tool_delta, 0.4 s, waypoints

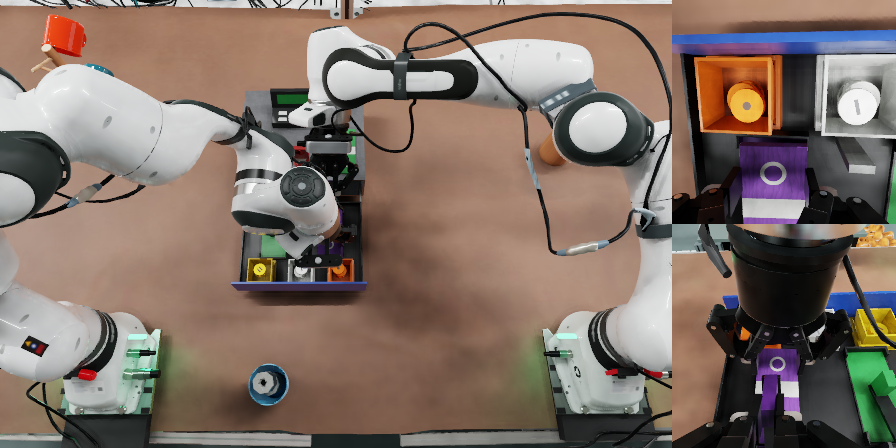R -21 907 401, 0 72 -70, -100 1 1, 13. L -25 975 327, 9 99 6, -100 9 0, 55. Camera 1033, -1 93 36, 100 1 0

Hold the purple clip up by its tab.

R500500500500501499487 L502500512499500499459
